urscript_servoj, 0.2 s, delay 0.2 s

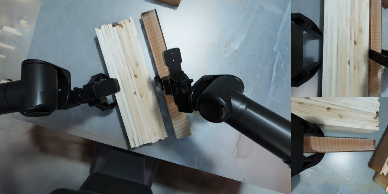R joints -90 -35 112 -102 -123 34 -40, 440 -66 29, 28 18 -94, 54 -84 0, 62. L joints -48 59 -69 -128 78 67 20, 316 140 -2, 19 -29 -94, -84 -54 0, 94. Camera 349 9 688, -3 -2 -100, 27 -96 2
servoj([-1.5654, -0.6184, 1.9553, -1.7852, -2.1457, 0.5952, -0.7000]) # right
rq_move(87) # right
servoj([-0.8416, 1.0364, -1.2119, -2.2353, 1.3552, 1.1761, 0.3439]) # left
rq_move(0) # left

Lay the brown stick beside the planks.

servoj([-1.5424, -0.6073, 1.9663, -1.7635, -2.1202, 0.5798, -0.6877]) # right
rq_move(146) # right
